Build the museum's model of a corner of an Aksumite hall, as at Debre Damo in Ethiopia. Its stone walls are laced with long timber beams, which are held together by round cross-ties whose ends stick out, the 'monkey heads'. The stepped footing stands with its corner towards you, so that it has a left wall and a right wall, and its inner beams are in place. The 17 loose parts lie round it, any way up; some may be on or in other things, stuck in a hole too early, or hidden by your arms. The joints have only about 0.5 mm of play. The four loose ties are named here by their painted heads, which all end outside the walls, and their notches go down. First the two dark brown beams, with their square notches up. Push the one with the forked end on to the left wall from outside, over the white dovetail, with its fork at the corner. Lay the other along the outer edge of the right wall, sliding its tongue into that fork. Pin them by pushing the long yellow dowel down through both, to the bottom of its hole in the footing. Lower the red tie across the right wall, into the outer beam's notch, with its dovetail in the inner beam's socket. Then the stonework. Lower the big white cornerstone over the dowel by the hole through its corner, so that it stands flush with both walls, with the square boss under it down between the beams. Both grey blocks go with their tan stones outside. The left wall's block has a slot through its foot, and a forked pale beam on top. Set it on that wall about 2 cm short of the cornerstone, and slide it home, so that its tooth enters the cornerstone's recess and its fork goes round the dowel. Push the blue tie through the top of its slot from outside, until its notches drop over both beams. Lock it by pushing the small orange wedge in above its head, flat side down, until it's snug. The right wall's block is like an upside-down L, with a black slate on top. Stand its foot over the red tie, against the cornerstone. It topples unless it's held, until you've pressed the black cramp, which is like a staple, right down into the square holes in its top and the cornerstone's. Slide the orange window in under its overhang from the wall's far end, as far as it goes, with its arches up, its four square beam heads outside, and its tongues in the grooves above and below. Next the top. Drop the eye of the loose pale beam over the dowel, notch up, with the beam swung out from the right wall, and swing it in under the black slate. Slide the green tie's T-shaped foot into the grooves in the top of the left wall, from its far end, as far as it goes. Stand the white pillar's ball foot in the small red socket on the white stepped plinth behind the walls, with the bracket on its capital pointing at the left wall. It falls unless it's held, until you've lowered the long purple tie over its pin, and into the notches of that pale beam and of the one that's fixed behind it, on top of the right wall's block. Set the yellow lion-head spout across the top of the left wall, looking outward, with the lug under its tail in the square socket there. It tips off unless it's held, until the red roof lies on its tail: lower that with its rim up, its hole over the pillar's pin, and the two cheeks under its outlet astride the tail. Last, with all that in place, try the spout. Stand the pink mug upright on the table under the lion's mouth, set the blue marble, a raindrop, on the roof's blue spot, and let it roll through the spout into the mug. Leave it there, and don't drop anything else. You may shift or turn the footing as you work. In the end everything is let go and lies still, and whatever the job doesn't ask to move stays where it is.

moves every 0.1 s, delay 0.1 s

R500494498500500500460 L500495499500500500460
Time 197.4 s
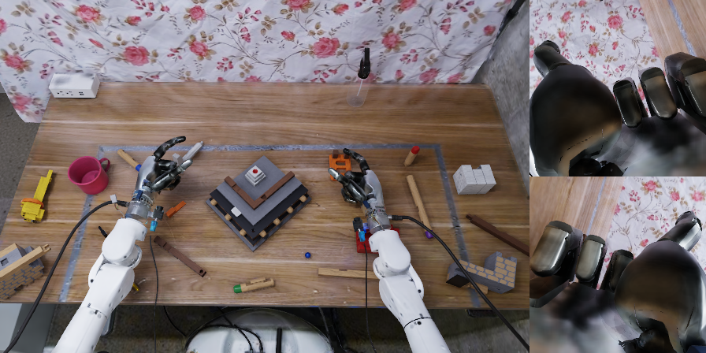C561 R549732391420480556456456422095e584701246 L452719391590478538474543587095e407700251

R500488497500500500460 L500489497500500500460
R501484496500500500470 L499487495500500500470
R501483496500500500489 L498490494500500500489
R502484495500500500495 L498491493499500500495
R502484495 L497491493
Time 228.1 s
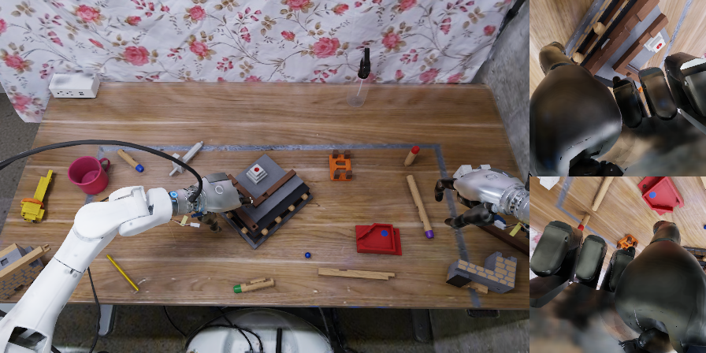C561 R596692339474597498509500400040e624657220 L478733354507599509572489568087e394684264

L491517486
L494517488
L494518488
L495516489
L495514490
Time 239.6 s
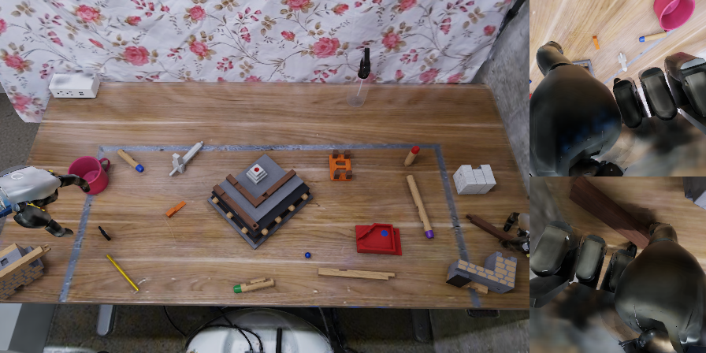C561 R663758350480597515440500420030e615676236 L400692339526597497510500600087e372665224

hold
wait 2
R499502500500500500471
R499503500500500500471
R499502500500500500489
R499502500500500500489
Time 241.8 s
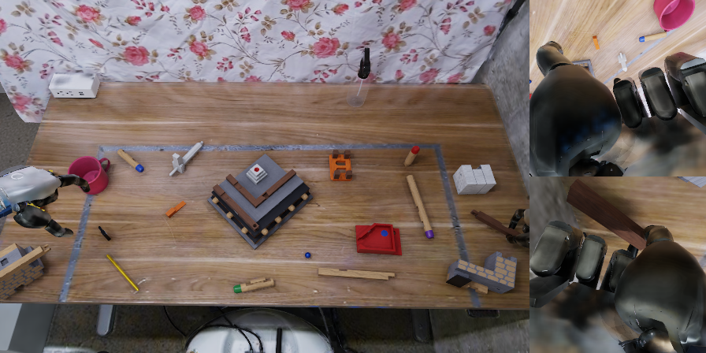C561 R663750349479597514440499420015e617673232 L400692339526597497510500600087e372665224

R501494503
R501493503
R501494503
R501496502
hold
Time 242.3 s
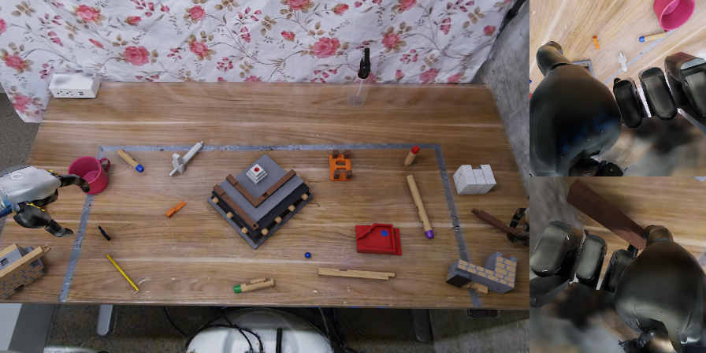C561 R663749350480597515440500420015e617673231 L400692339526597497510500600087e372665224

hold
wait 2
R488491501501500500490 L503498501500499497460
R476482502503499500490 L505496502500498494460
R467477502503498500490 L506496503499498493463
R478487500 L504497503499498495483
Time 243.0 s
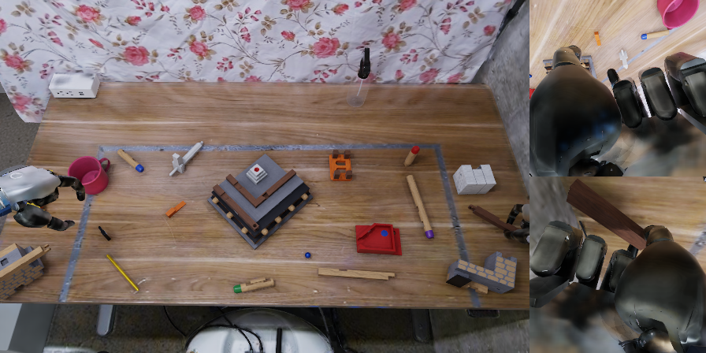C561 R656743351480596518440502420015e618673227 L402691340532595496508501600037e372666224

R477489500503498499490 L505495504500499495493
R472488500505498499490 L507492505500499494500
R464485501506497499490 L508491506500498493500
R476490501504498499490 L505493505500499496500
R476489501504497499490 L508492505500500495500
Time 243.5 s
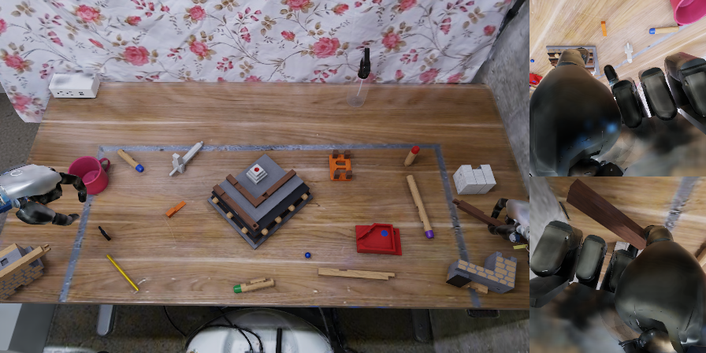C561 R643736352480595523443508418015e617675219 L405689341540591495506502600028e372666225

R472487501505498499490 L512489506499500494500
R464485502506497499490 L513488508499499493500
R475490501505498500490 L509490506500499496500
R476490501505498500490 L510490506499500496500
R473488501505498499490 L514488508499501494500
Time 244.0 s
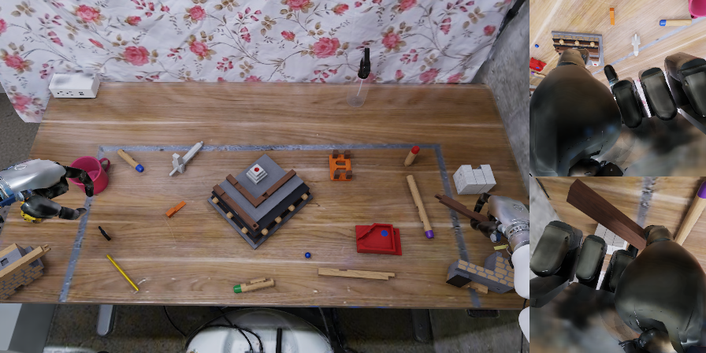C561 R631730353481593531446516418015e615677214 L410686342550587493506505600028e372665227

R464485501506496499490 L515487509498501494500
R475490501504498499490 L510490507499500496500
R475491500504498499490 L511489508499500497500
R470489501505498499490 L515487508499501495500
R462487501506497500490 L518485509498501495500
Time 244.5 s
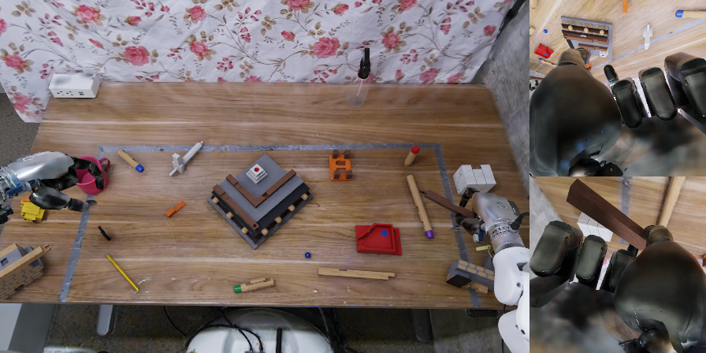C561 R617724354481591538450524417015e613679211 L417682345557581488508509599028e371663231

R474491501504498500490e500500497 L511488508499501497500
R474491501504497499490e500499498 L512489508499501498500
R471489501504497499490 L515487509499501497500e501500515
R462487501505497499490 L518486510498502497500e502501518
R474491501504498500490 L514486508499502497500
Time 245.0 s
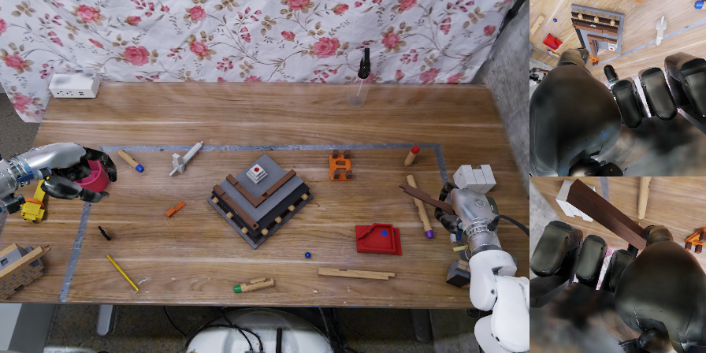C561 R603718355481588544453531417015e612681209 L425678348562577483510514599028e371661236

R473490501505497500490 L513485509500502497500
R471488502505498499490 L515486510499501497500
R462486502506497499490 L517485511498502498500
R472490501504497500490 L512487508e504505516
R473490501504497500490 L511486509499501500500e505507518
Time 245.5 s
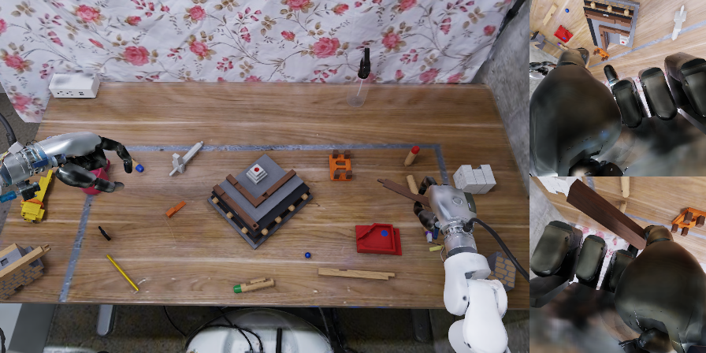C561 R589713356480584550457538418015e610683210 L431675351563574478514518597028e372659244

R471487502505498499490 L518484510498502497500
R462485502507497499490 L521483510498503498500
R473490501505497500490 L513485509
R473491501504497500490 L513485509500501500500
R470487502505498500490 L517486509498501500500
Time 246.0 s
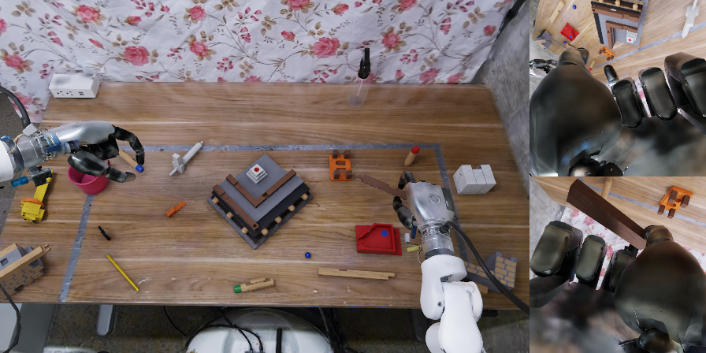C561 R577707358480580556461546420015e609686213 L438671354564572472516523596028e374660252

R461484502506497500490 L521485510498502500500
R473490501504497500490 L515485508
R473490501505497500490 L515485508500502501500
R470487502506498499490 L518487509498502502500
R462485502506497499490 L522485510498503501500
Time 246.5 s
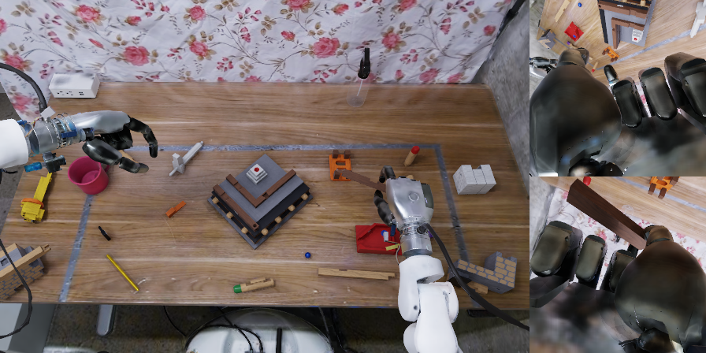C561 R563701359479575562464554424015e606689217 L446669356562571466518529594028e376658260

R472490501504497500490 L516484509
R473490501504497500490 L515485509500501501500
R470487502506497500490 L518488509498500503500e505486520
R462485502507497500490 L523487510498501503500e506483523
R473490501504498500490 L515486508500501503500
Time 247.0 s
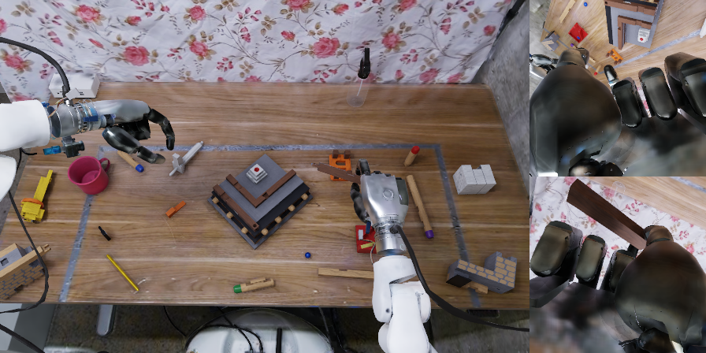C561 R548694360477569568469561428015e602693222 L454666360559571461519534592028e380656269

R473491501504497500490 L514485509500501503500
R470488502506497499490 L518487509499501504500
R464486502507497499490 L523487509498501504500
R474492501504498500490 L518487507e505483515
R475492502504497500490 L518488508500500503500e505480514
